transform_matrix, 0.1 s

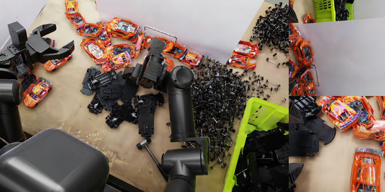R 478 71 51, 7 37 -93, 13 -92 -36, 74. L 472 319 236, 91 -30 -27, -30 -95 3, 94. Camera 107 -149 1014, 32 15 -94, 43 -90 0
right matrix: 0.988 0.134 0.075 0.478 0.098 -0.924 0.368 0.071 0.119 -0.357 -0.927 0.051; gripper: 0.074
left matrix: 0.268 -0.302 0.915 0.472 -0.050 -0.953 -0.300 0.319 0.962 0.035 -0.271 0.236; gripper: 0.094

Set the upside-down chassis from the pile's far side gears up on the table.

right matrix: 0.989 0.130 0.075 0.479 0.093 -0.925 0.369 0.079 0.117 -0.358 -0.926 0.034
